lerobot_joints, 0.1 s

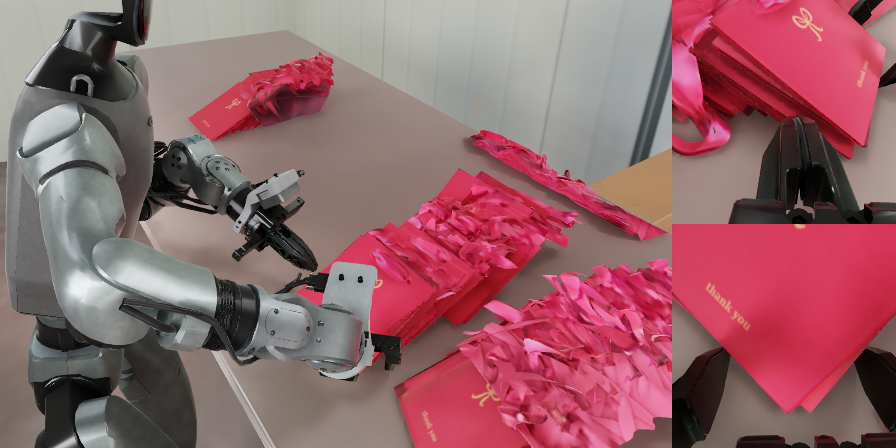R joints -42 -77 51 6 46 0 49, 272 -176 11, 24 66 -71, 93 -37 -2, 82. L joints -16 12 -33 -49 -16 70 7, 238 -37 45, 66 -59 -46, -67 -75 0, 0. Camera 170 -725 522, 13 85 -52, 99 -15 0
{"right_j1.pos": -42.3, "right_j2.pos": -76.8, "right_j3.pos": 51.4, "right_j4.pos": 6.5, "right_j5.pos": 46.4, "right_j6.pos": 0.4, "right_j7.pos": 48.5, "right_grip.pos": 100, "left_j1.pos": -15.8, "left_j2.pos": 12.0, "left_j3.pos": -32.9, "left_j4.pos": -48.6, "left_j5.pos": -15.8, "left_j6.pos": 69.6, "left_j7.pos": 7.2, "left_grip.pos": 0}

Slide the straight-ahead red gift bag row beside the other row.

{"right_j1.pos": -42.3, "right_j2.pos": -76.8, "right_j3.pos": 51.4, "right_j4.pos": 6.5, "right_j5.pos": 46.4, "right_j6.pos": 0.4, "right_j7.pos": 48.5, "right_grip.pos": 100, "left_j1.pos": -14.0, "left_j2.pos": 14.0, "left_j3.pos": -31.4, "left_j4.pos": -50.4, "left_j5.pos": -16.3, "left_j6.pos": 69.0, "left_j7.pos": 6.0, "left_grip.pos": 0}
